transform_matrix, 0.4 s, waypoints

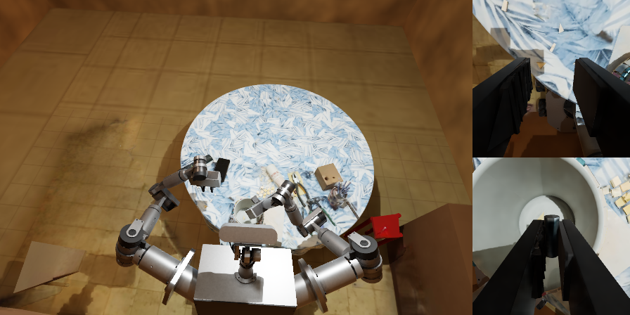R 283 -38 169, 19 26 -95, 63 -77 -9, 10. L 377 202 168, -1 -1 -100, -4 -100 1, 35. Camera -123 20 1351, 51 3 -86, 6 -100 -1
right matrix: 0.751 0.633 0.187 0.283 0.583 -0.769 0.262 -0.038 0.310 -0.088 -0.947 0.169; gripper: 0.010
left matrix: 0.999 -0.043 -0.005 0.377 -0.043 -0.999 -0.007 0.202 -0.005 0.007 -1.000 0.168; gripper: 0.035

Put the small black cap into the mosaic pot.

right matrix: 0.764 0.645 0.024 0.276 0.644 -0.764 0.021 -0.021 0.032 -0.001 -0.999 0.080; gripper: 0.005
left matrix: 0.999 -0.042 -0.005 0.377 -0.042 -0.999 -0.006 0.202 -0.005 0.007 -1.000 0.168; gripper: 0.034
